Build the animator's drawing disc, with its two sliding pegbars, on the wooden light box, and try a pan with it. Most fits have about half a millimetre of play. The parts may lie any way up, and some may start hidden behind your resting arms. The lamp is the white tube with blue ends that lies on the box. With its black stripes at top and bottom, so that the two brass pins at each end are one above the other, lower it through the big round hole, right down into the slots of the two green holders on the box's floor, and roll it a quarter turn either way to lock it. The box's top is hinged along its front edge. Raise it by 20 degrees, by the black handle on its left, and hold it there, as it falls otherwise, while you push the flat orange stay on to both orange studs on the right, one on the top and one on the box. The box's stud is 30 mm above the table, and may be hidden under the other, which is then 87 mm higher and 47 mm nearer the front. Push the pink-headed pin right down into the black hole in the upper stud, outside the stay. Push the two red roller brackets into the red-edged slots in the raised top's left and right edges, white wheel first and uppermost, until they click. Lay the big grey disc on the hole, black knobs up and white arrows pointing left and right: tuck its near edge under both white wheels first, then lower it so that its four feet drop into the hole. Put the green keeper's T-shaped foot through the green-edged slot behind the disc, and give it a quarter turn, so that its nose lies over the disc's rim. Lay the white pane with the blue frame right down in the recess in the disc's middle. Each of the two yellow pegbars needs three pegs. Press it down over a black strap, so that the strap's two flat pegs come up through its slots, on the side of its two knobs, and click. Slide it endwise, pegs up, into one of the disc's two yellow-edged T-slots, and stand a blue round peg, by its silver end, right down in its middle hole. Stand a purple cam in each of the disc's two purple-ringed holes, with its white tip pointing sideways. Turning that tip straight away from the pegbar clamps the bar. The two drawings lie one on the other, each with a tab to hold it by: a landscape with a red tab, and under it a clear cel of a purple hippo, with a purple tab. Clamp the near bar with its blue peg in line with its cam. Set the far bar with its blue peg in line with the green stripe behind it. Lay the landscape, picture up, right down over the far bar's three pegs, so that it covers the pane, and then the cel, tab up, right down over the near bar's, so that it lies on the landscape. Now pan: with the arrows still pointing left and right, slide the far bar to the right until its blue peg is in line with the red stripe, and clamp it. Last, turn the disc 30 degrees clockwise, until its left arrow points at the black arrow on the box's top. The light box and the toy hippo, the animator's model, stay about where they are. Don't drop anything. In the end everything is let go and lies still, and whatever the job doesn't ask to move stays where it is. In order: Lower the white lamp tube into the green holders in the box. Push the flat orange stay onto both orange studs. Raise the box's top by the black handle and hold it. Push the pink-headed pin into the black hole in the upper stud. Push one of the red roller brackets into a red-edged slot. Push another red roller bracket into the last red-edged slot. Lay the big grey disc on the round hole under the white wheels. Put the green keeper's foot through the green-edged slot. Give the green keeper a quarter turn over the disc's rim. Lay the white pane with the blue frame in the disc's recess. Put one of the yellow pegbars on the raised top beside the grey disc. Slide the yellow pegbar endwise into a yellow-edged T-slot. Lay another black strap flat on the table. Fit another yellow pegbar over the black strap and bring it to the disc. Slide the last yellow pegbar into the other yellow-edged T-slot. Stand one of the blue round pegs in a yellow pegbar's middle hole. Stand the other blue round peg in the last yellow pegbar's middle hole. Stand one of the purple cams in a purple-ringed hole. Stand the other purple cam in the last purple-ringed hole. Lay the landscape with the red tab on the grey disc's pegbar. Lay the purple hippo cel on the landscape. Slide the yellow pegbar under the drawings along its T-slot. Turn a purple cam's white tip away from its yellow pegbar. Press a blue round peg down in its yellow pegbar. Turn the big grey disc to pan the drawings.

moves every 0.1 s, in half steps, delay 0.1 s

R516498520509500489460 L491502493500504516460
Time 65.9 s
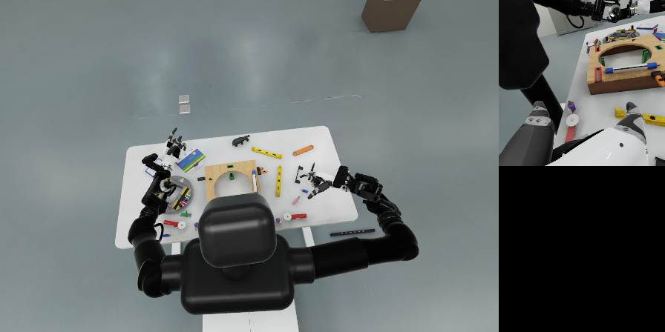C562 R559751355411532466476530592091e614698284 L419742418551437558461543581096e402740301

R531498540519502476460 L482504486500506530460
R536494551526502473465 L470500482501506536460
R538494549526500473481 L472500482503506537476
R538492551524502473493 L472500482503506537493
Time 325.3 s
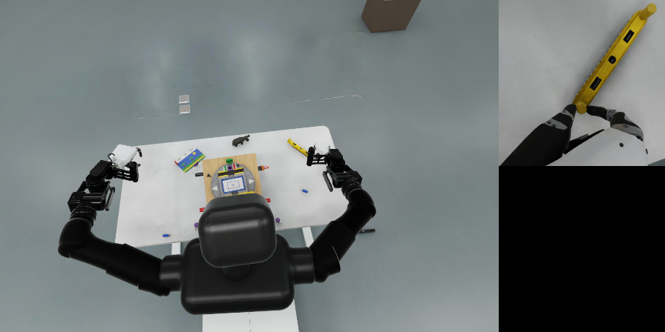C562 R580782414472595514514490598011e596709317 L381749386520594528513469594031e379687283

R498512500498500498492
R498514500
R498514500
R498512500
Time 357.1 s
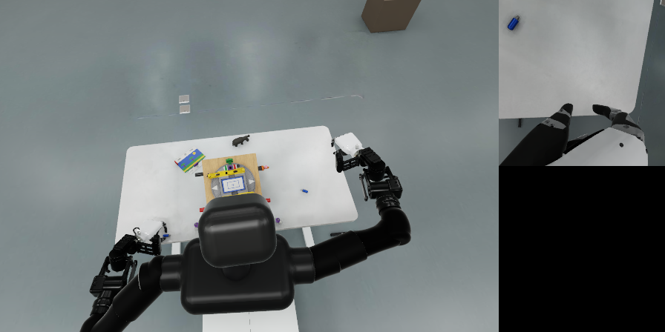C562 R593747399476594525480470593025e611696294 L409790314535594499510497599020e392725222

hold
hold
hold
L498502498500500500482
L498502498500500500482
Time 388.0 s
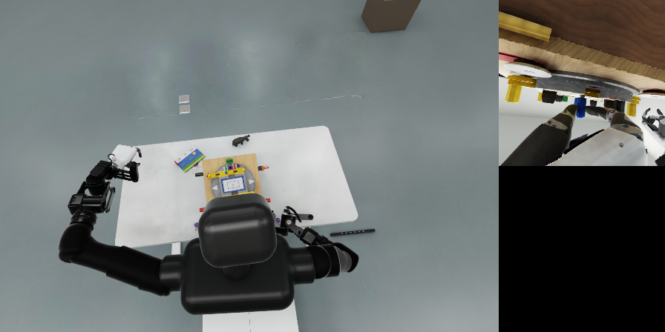C562 R486766348464517592411521461010e588753283 L381749386519594529512469594025e377693281

R498504502e506492513
R501504504
R502504502
R504504502
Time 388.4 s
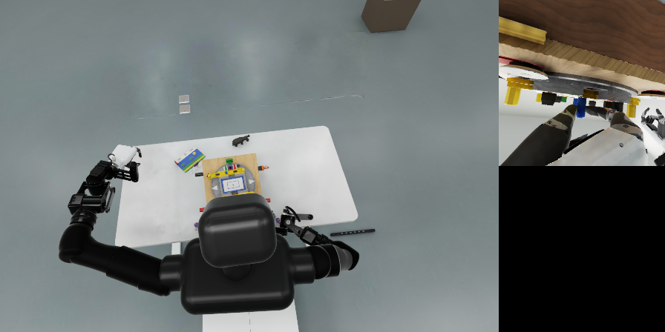C562 R486766348463517592411521460010e588752284 L381749386519594529512469594025e377693281

R504504502
R502504502
R502504502
R502504502
R500500500
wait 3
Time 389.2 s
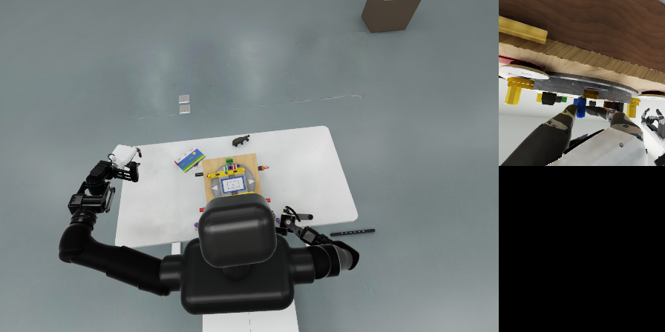C562 R486766348463517592411521460010e588752284 L381749386519594529512469594025e377693281

hold
Le493524491
Le488550484
L495508495e490564483
L491520489e494574485
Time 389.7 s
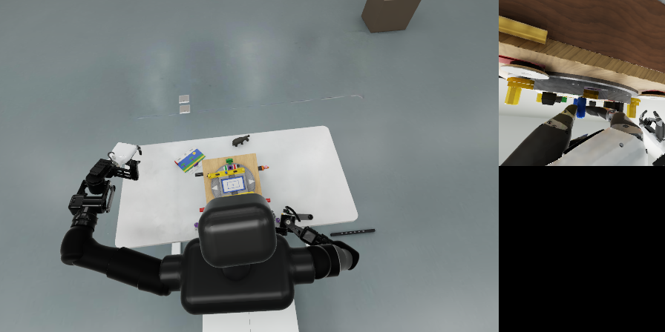C562 R486766348464517592411521461010e588752284 L382745388520593531513466593025e376698280

L488534482492496503500e497582490
L481544477487496506500e503592492
L477550473485496506500e511608495
L471550472485494504500e518620500
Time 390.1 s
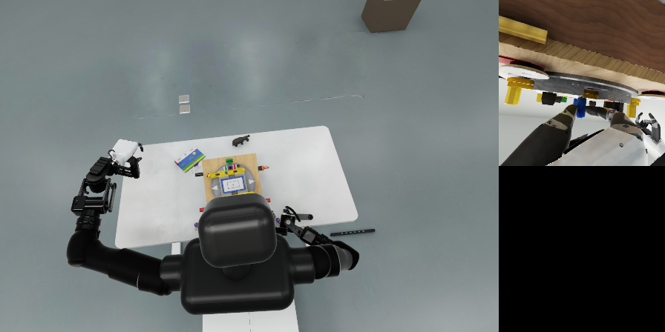C562 R486766348464517592411521461010e588752284 L385742390522592534514463592025e376707280

L463550471487490504500e528628506
L454552468486486502500e537634511
L448554465486484500500e535618507
L440556462486480500500e530598500
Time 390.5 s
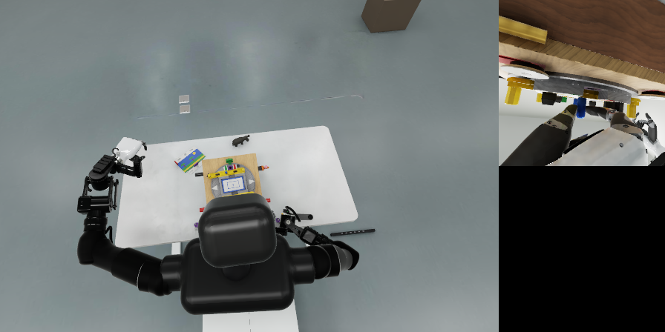C562 R486766348464517592411521461010e588752284 L388741391521592533520462591025e378717282

L436560462484480498500e523576493
L438560462484480498500
L444558465484480498500
L444556465484482502500
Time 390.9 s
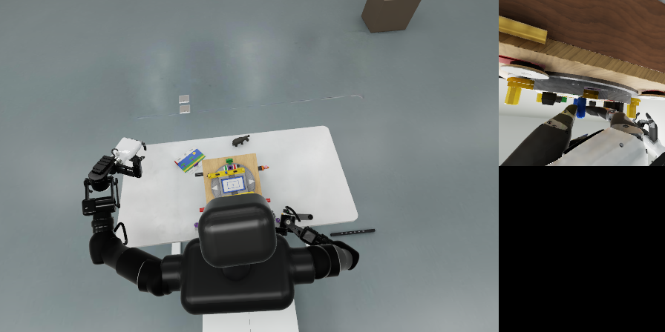C562 R486766348464517592411521461010e588752284 L388742391522591534518462591025e381725285

L442554464484482502500
L442554464484484502500
L444554465486484502500
L457538474490486501500
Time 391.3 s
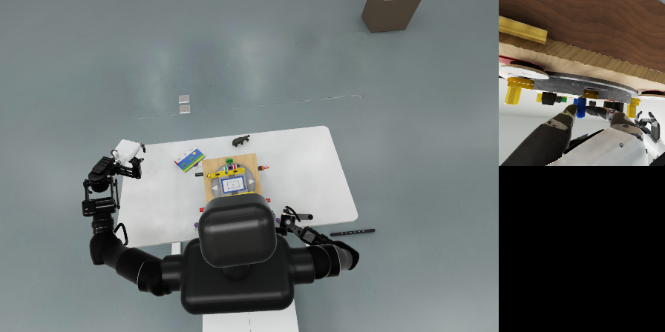C562 R486766348464517592411521461010e588752284 L385745389521593531516465592025e381726284

L472524482494492501500
L481514490
L489508493
L493504495
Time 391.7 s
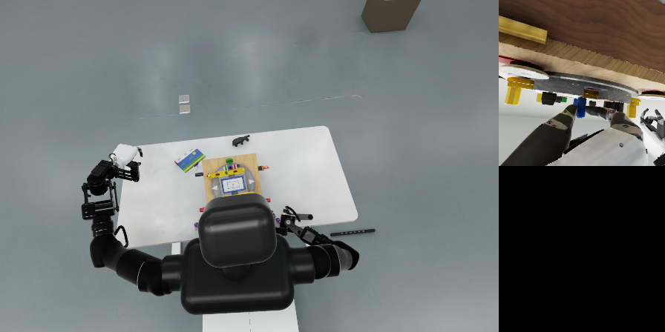C562 R486766348464517592411521461010e588752284 L382748387519594529513468594025e381728282

L494502497
hold
hold
hold
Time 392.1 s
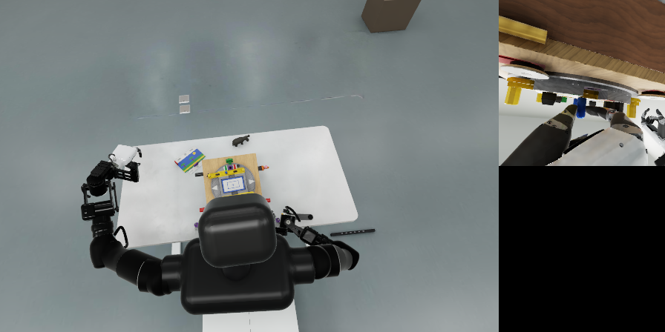C562 R486766348464517592411521461010e588752284 L381748386519594529512468594025e381728282

hold
R500500500500500500524
R500500500500500500524
R500500500500500502514
R498498500500498502505 Le489478491
R500498498 Le485474488
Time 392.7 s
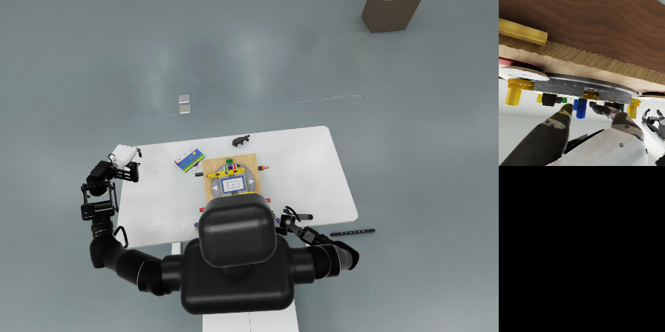C562 R486767348464517592411521461024e588752284 L381749386520594529512468594025e381728282

L494500499
R501480494 L523508481497500494508
R502466488 L546520460492504487508
R501470490 L535520466491504491506e486484470
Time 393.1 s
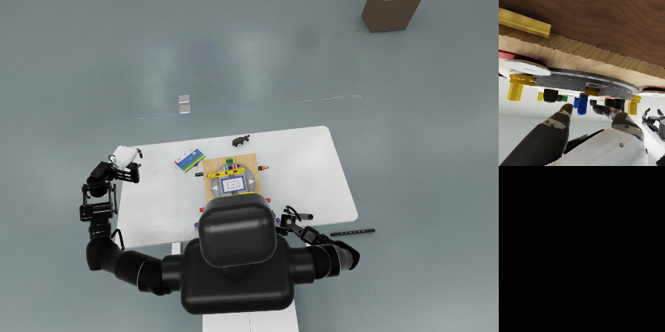C562 R486764347463517591411521460024e589752284 L383749384522594528512469594028e379726279

R504472501508502499500 L532520468491502493500e486482470
R507468509515504496500 L540524457489504491500
R507462509515502494500 L549530448487506488500
R505476507508500497500 L528522467493502493500
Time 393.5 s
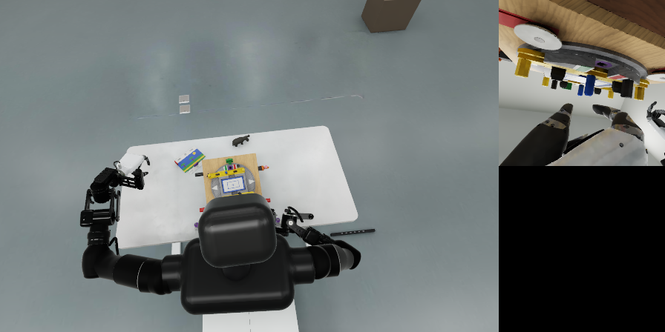C562 R487758347465512593411525463025e589752285 L391752376529593521513474596030e378726273

R504478513514502498500 L532520468491502491500
R507474521521504493500 L546524456490504487500
R507470523523504493500 L555530449488506486500
R504480515515502496500 L537526466489504491500
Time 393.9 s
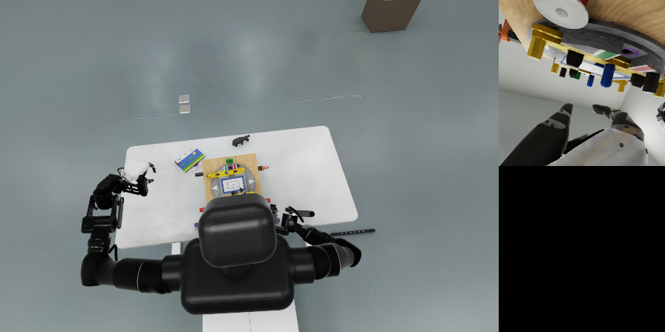C562 R489753351468503595411533469025e590751287 L398755368535592516513478597030e378728267

R506486513513504494500 L539524467491504491500
R512482518519506490500 L550526456490504487500
R514478520522506489500 L559532447486506486500
R509488511513502494500 L539524465489504491500
